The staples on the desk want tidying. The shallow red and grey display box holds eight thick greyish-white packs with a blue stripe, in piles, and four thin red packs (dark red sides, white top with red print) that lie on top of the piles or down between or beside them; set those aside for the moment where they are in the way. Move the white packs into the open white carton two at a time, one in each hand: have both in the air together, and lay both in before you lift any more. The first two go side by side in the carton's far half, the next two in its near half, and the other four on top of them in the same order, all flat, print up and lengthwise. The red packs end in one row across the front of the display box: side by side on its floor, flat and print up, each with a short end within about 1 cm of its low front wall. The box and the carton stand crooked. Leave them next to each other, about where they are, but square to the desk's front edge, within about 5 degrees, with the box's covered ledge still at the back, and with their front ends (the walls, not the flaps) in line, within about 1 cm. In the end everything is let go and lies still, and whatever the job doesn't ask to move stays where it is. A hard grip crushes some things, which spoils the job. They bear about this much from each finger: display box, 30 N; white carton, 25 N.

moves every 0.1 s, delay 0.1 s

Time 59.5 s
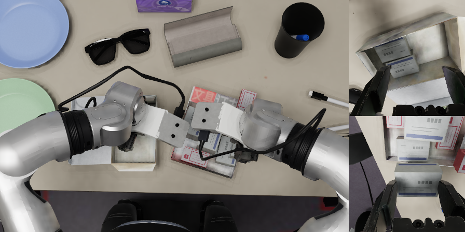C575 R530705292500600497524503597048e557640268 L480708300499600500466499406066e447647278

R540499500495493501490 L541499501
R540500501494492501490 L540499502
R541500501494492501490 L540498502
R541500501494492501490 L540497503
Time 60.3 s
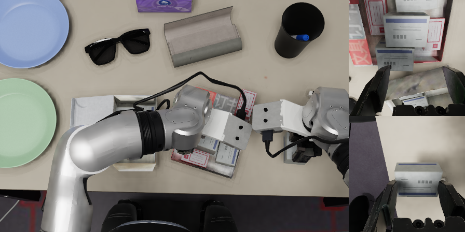C575 R556705290498598483509517598048e565641259 L506709298500600498467498406066e470651280

R519499500497497500490 L517498505
R514500500 L512497505
R512500500499498500490 L509498505
R510500500499498500490 L508499504
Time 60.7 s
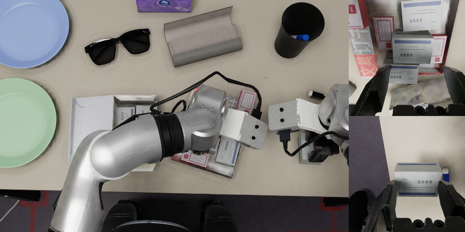C575 R561705290499598480505520598048e566642258 L512709298500600498468498405066e476652278

R510499500 L508500504
R510499500498499500490 L507501504
R510500499 L506501504
R509500499 L505501503
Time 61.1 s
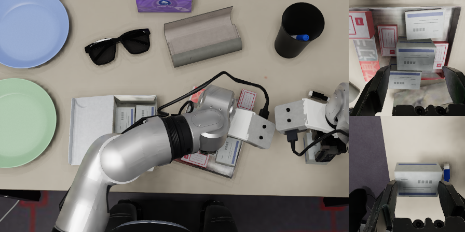C575 R565705290499598479503521598048e566642258 L516710298501600498468499405066e479653277

R505500499 L502501503
R503500499 L500501503
R502500499 L499501503
R502500499 L498501502
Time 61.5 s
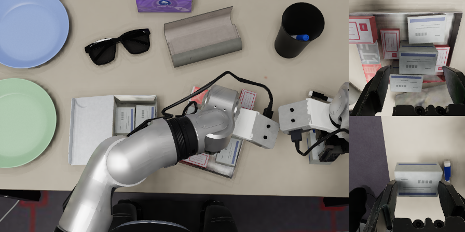C575 R566705290499598478502522598048e566643258 L517710298501600499468499405066e481653276

R502500499 L498501502
L498501502
L498500502
hold
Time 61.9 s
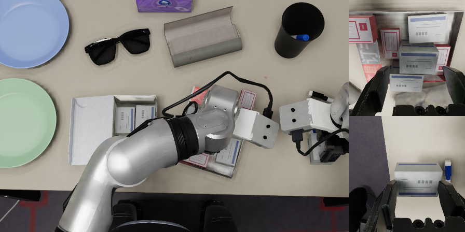C575 R566705290499598478503522597048e566643258 L517710298500600499468499405066e481654276

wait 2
L499503499500501501500
L497507497
L497514497
L498520497
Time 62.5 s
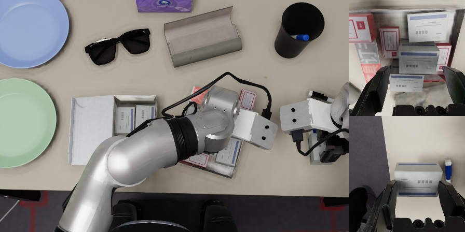C575 R566705290499598478503522597048e566643258 L516711298499600499467499406066e481654276

L499516500
L501510501
L501504501
L501502500
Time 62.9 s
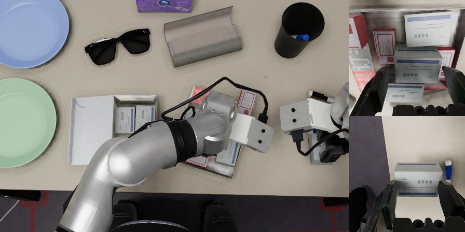C575 R566705290499597478503522597048e566643258 L516716298499600499467499406066e481657277

hold
hold
L500501499500500500472
L500501499500501500472
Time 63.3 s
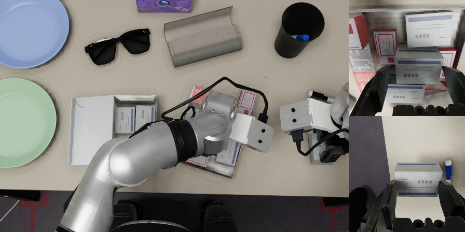C575 R566705290499597478503522597048e566643258 L516716298499600499467499406061e481657277

L500501499500501500483
L500501499500500500491
L500501499500500500491
L500500499500500500491
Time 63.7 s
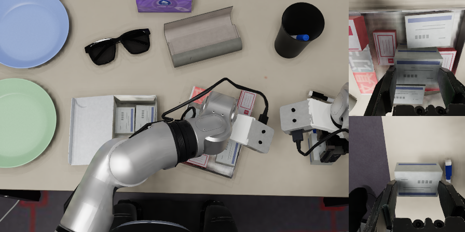C575 R566705290499597478503522597048e566643258 L516716298499600500467499406047e481657277

hold
hold
L500493500
L500486500
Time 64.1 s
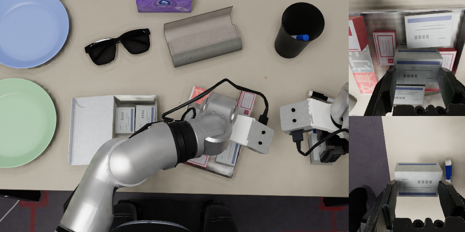C575 R566705290499597478503522597048e566643258 L516717298499600500466500406047e481657277

L500471500
L501461500
L491469498498497499490
L482482495496495500490
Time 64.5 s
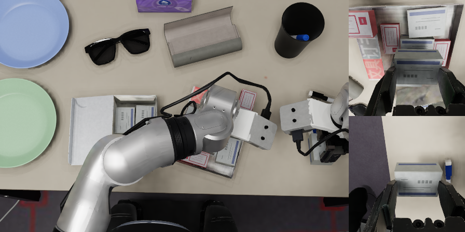C575 R566705290499597478503522597048e566643258 L515706298499600500467500406047e478651277

L470493494494492501490
L466496492494493501490
L463497492494492501490
L463499491494492501490
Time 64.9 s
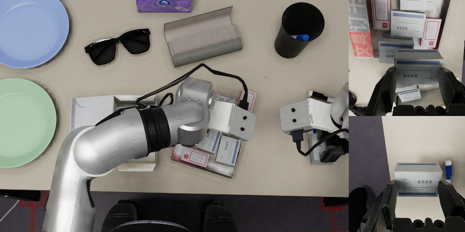C575 R566705290499597478503522597048e566643258 L503704298498600494476494403047e470648280

L463499491494492501490
L462499492494492500490
L465500492494492500490
L470501493494494500490
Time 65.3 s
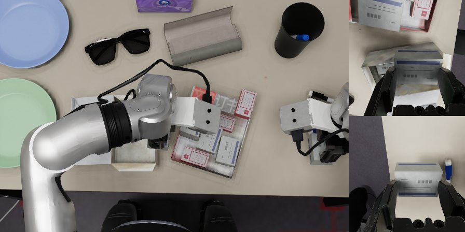C575 R566705290499597478503522597048e566643258 L487704296498599486489486402047e456646280

L477501493495495500490
L481501495496496500490
L485501496496497500490
L490500497497498499490
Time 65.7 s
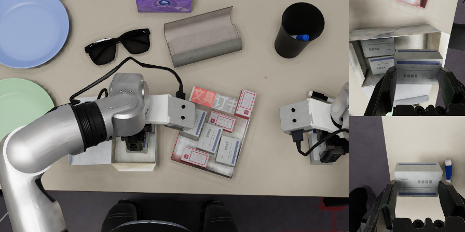C575 R566705290499597478503522597048e566643258 L480705295498598482495482402047e450646279

L493500498
L494500498499499499490
L494501498499499500490
L493501498498498500490
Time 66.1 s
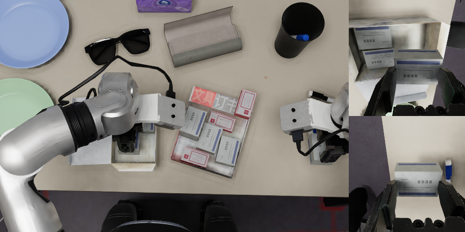C575 R566705290499597478503522597048e566643258 L477705294498598479498479402047e447646278

L493501498
L494501499
L498500499
hold
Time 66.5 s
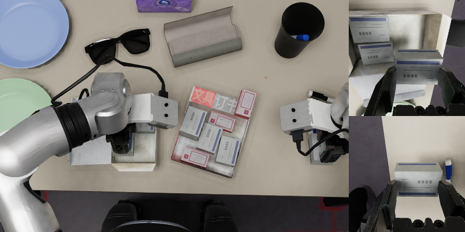C575 R566705290499597478503522597048e566643258 L474706294498597478500478403047e445646278

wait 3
L501503500
L500507500
L499514500
L498519499
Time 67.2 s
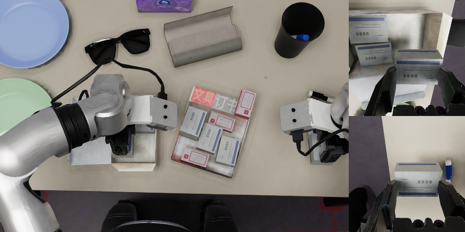C575 R566705290499597478503522597048e566643258 L473708293498597477500477403047e445648278

L498522499
L498522499
L500521501
L501520502
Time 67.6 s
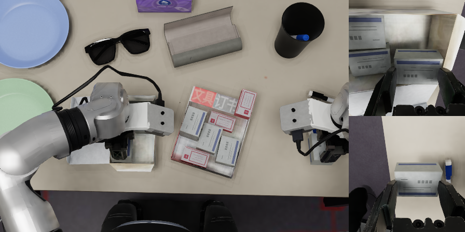C575 R566705290499597478503522597048e566643258 L472715292499597476500476403047e444652278

L502514503
Re496495503 L501508503
Re496495503 L501503502
hold
